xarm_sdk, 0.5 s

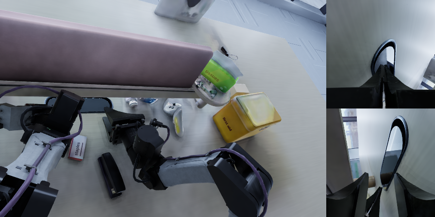R 498 -101 46, 96 4 -28, -27 -12 -96, 37. L 535 50 22, 76 4 -65, 65 -7 76, 0. Camera 150 195 700, 41 -56 -72, -29 -83 48
right.set_servo_cartesian([498.1, -101.2, 46.0, -106.1, -6.2, -85.8])
right.set_gripper_position(361)
left.set_servo_cartesian([535.2, 50.1, 21.9, 130.7, -4.5, 89.4])
left.set_gripper_position(0)

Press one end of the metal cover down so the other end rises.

right.set_servo_cartesian([498.1, -101.5, 41.2, -105.9, -6.1, -85.7])
right.set_gripper_position(357)
left.set_servo_cartesian([547.6, 47.8, 14.1, 130.1, -2.3, 90.1])
